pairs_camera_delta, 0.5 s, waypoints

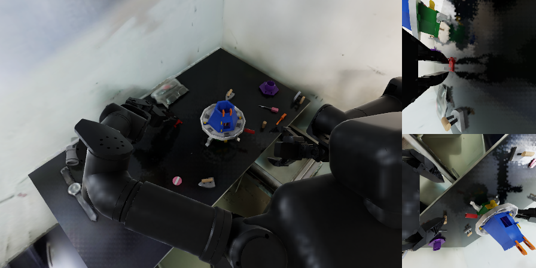R 262 43 864, -46 -4 89, 6 -100 -2, 94. L -117 -69 935, 54 0 84, -66 -63 42, 24. Camera 767, 1 -56 -83

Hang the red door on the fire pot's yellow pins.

R: position x=+0 y=+0 z=+0 | L: position x=+0 y=-1 z=+2 rotation rx=+0.0 ry=-0.3 rz=-0.6 grip=-24
